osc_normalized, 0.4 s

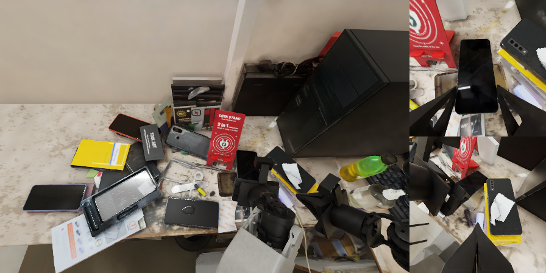R 355 -37 100, 54 39 -75, 58 -81 0, 0. L 411 79 45, 56 -10 -82, -16 -99 1, 77. Camera 289 261 586, 48 -8 -88, -5 -100 6

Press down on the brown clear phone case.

[0.002, 0.006, -0.003, 0.006, 0.005, 0.002, 1.00, -0.006, -0.004, -0.004, 0.003, 0.000, 0.007, -0.42]
